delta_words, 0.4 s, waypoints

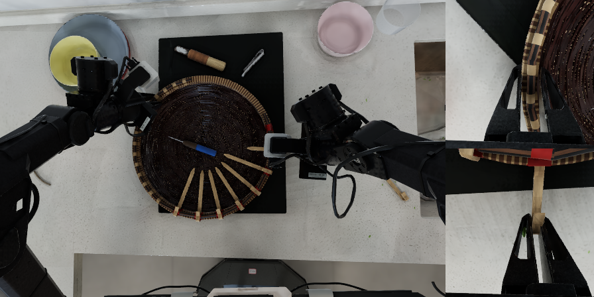R 98 647 29, -25 97 2, 7 0 100, 7. L -221 658 145, 33 88 33, 72 0 -70, 14. Camera 706, -10 99 5, 100 10 0

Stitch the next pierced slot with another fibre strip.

R left 11 down 1 away 1 tipleft 1 open 15 L right 4 down 1 near 3 cw 1 close 14
